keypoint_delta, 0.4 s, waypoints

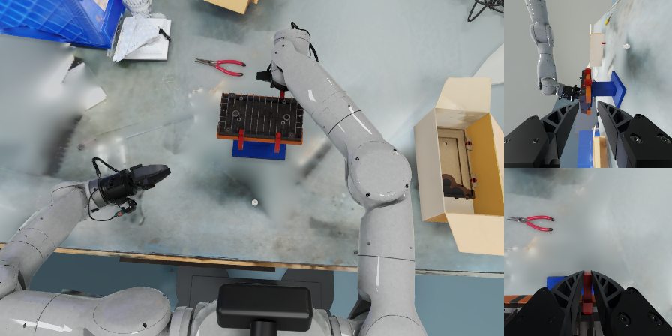R 89 865 524, 3 95 31, 100 0 -8, 12. L -236 877 278, 94 0 35, 0 100 0, 40. Camera 1038, 0 95 31, 100 0 0

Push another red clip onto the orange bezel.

R498500489509500498486501500 L500500500500504500500495500
